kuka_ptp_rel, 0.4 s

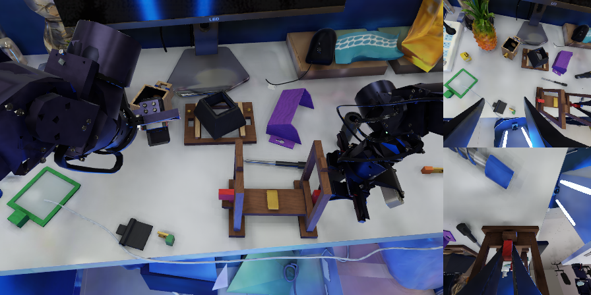R joints -6 99 64 -49 -23 100, 327 -267 60, 9 38 -92, -96 26 1, 13. L joints -41 107 105 -51 -19 -29, 416 41 224, 60 -12 -79, -9 -99 8, 63. Camera 71 -12 607, 59 -15 -80, -25 -97 0

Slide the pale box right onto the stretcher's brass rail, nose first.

R: PTP_REL {A1 -1.85, A2 -2.09, A3 3.19, A4 -6.12, A5 -0.18, A6 -1.97}
R: GRIP(26.5)
L: PTP_REL {A1 5.74, A2 0.02, A3 -14.27, A4 24.36, A5 8.73, A6 8.52}
L: GRIP(79.6)
